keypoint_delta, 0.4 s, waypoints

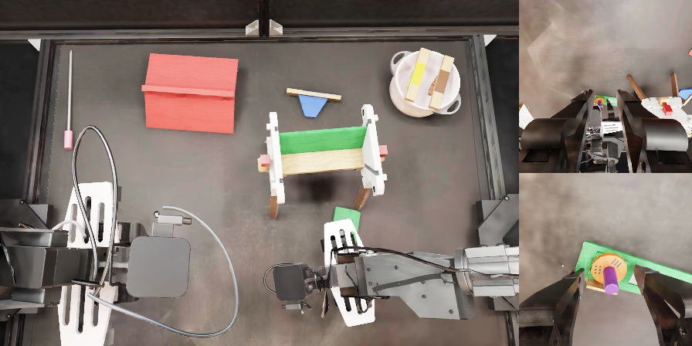R 128 682 -27, 0 100 0, -19 0 98, 48. L -141 462 -8, 30 95 0, -1 0 100, 21. Camera 705, -1 98 20, 100 1 0

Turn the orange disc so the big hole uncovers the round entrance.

R500500500492501548510501453 L500500500500500505500500496
